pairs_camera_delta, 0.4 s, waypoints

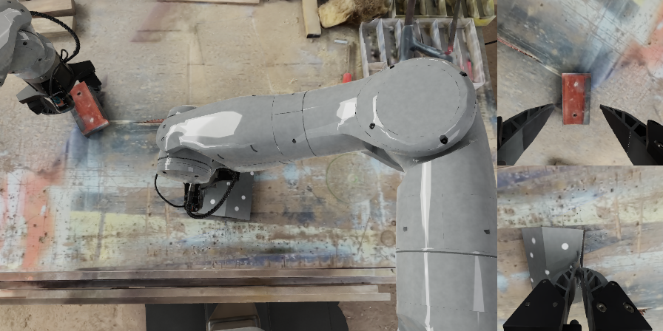R -91 28 813, -2 25 97, -99 -14 2, 8. L -369 -139 834, -2 25 97, -87 47 -14, 78. Camera 839, 2 -25 -97

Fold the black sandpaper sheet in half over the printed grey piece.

R: position x=-5 y=+4 z=+13 grip=-8 | L: position x=+0 y=+0 z=+0 rotation rx=+0.1 ry=+0.0 rz=+0.1 grip=+1
